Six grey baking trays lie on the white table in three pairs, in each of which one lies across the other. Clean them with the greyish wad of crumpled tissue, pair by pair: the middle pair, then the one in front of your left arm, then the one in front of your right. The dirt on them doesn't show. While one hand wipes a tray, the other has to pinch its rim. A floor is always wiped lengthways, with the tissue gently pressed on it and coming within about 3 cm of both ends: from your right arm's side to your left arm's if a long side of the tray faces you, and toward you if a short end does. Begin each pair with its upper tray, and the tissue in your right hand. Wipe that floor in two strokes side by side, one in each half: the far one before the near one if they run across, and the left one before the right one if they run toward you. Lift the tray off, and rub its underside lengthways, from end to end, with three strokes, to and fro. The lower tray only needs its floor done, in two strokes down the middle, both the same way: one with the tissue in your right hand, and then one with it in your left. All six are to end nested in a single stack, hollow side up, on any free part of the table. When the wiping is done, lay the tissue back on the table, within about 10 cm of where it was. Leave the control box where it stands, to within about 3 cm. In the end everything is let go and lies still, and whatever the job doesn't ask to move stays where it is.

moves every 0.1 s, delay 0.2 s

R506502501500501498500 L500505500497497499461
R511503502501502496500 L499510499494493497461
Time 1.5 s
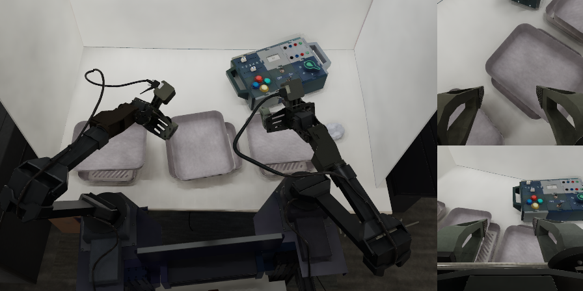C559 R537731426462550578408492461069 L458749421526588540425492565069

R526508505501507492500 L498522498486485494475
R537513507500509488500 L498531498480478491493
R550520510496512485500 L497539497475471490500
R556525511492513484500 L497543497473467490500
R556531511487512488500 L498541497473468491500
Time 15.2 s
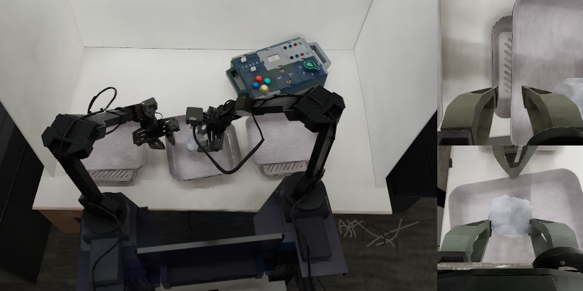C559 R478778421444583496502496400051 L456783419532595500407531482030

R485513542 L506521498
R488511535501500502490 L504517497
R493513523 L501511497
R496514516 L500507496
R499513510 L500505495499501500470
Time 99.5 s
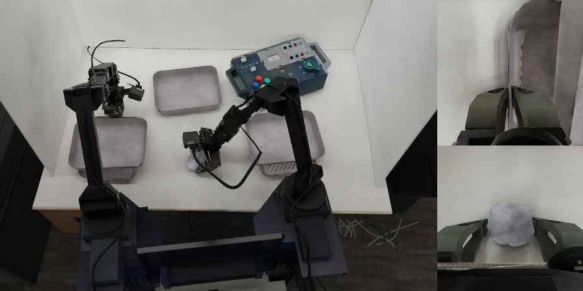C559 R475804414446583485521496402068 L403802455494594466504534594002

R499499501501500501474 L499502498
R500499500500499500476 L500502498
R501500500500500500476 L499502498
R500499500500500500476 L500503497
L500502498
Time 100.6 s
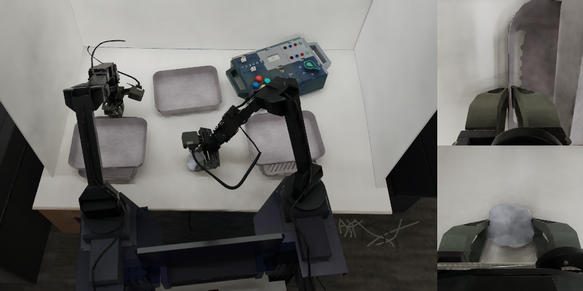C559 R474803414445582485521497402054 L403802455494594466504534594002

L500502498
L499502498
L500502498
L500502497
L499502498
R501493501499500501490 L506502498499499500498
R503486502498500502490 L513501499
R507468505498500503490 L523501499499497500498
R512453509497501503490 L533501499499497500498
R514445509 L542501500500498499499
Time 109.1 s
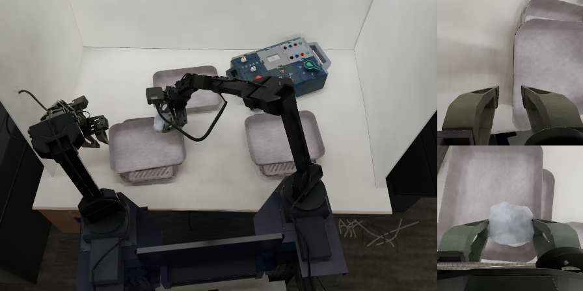C559 R447776436444581483526497403055 L401779418532595501407532483029

R511539499 L512527498
R512539500497502497490 L511526499
R512534500497502497490 L510522498
R510528500498501498490 L507518499
R510523498498501498490 L506511499
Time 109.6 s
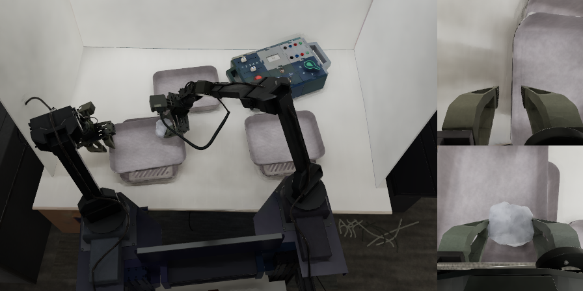C559 R448784436443580484526499403055 L405788419532595502407532482029

R508518498498501497490 L504507498
R508516498497501497490 L504504497499502499471
R508514498498500497490 L503503498499502499471
R508514498498500497490 L504503498499502499484
R507513499498500498490 L503503498
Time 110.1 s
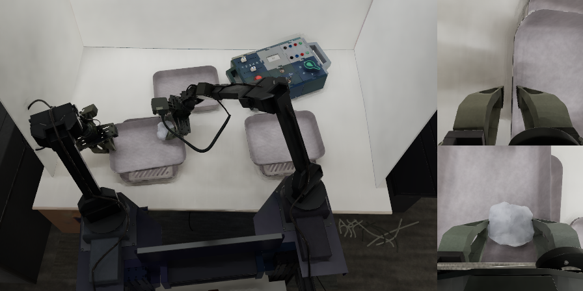C559 R449787436443580484525500403055 L406791419532595502407532483009

R507511499 L502503497
R504506499 L503503497
R502503499 L503503498
R502503499 L502503498
R501503499 L503503497
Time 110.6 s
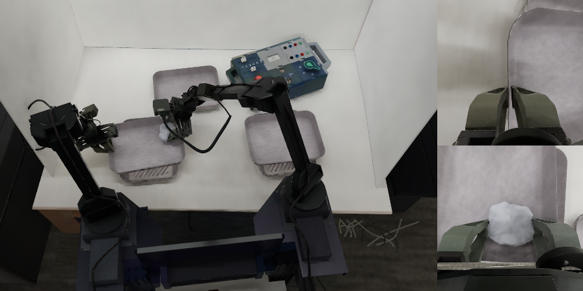C559 R450790436444581483525498403055 L406791419532595502407532483002

R502503499 L502503498
R502502500 L503503498
R501502500 L503503498
L503503498
R501501501 L503503497
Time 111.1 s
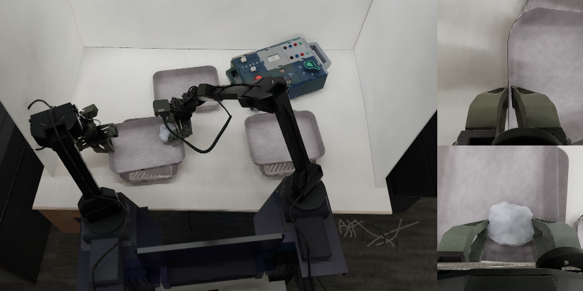C559 R450790436444581483526498403055 L406791419533595502407532483002

L502503498
L503503498
L503503497
R499502501500501498490 L502501498
R497503501501502496490 L500499499
R498503501501501496490
R498501502
R498499503
R498498503
R499498504
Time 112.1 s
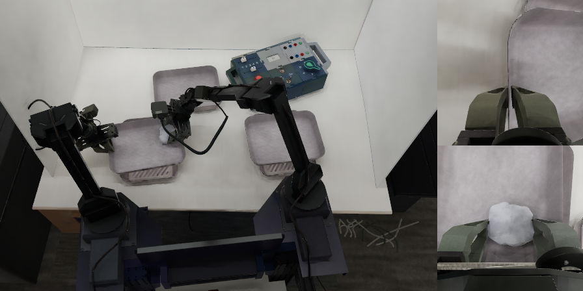C559 R450792435447583484525497403055 L406791419533594501407533483002

R499499504
R498499503
R498497504
R499499500501502498490
R500502496501503495490
R500501497502502496490
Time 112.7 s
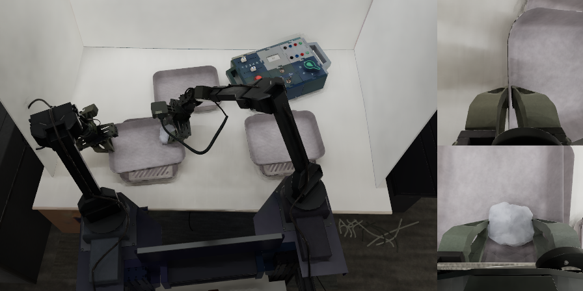C559 R450792435448584484525497403055 L406791419533594501407533483002

R500500497
R497498498
R494498499
R480496498501499501490
R465496499
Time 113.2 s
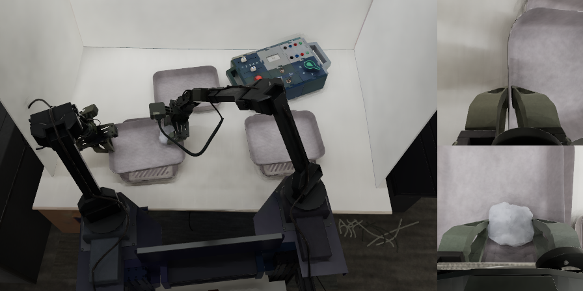C559 R450792435451586486521496402055 L406791419533594501407533483002

R467496497501499502490
R464496492501498502490
R458495489501498502490
R453494487501497503490
R451494484501497503490
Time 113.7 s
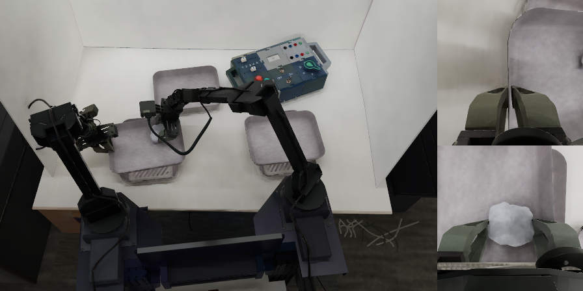C559 R442792436450586487519496402055 L406791419533594501407533483002

R451494485501498503490
R451494484501498503490
R451492485501498503490
R451492485501498503490
R463492487502498503490
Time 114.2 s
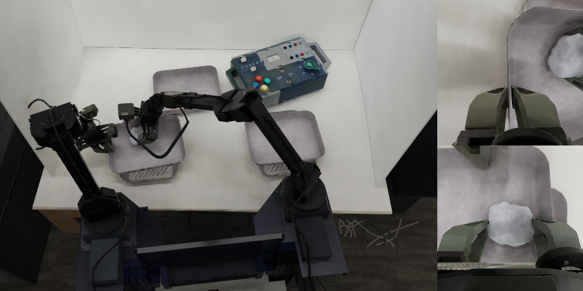C559 R423792433448584487518495402055 L406791419533594501407533483002

R472491488502498503490
R477492490502498503490
R481490491501498503490
R487489493501498503490
R493480493501498502490
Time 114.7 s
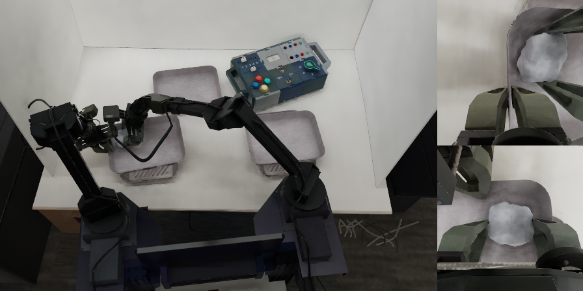C559 R412792431447584487517496402055 L406791419533594501407533483002

R497472494501498502490
R508463497502498503490
R518455501502499504490
R510457503503499505490
R501467505503500505490
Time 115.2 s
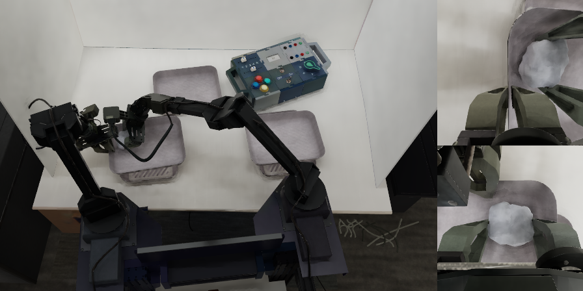C559 R415791429449585485519494402055 L407791419533594500407533485002

R494476502502499505490
R492479499502499505490
R500500500500500500490
hold
R498497499
